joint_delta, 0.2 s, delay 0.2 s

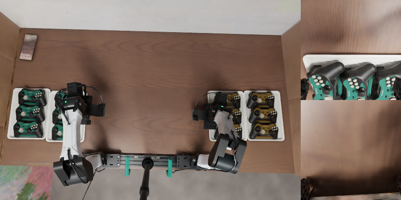R joints -15 98 47 -39 0 -105, 247 -325 13, 0 -2 -100, 100 -1 0, 91. L joints 11 86 67 -70 -3 102, 252 313 145, 2 8 -100, -100 1 -1, 92. Camera 142 8 1147, 17 -1 -99, 2 -100 1

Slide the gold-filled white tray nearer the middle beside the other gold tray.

R432521539498526416501
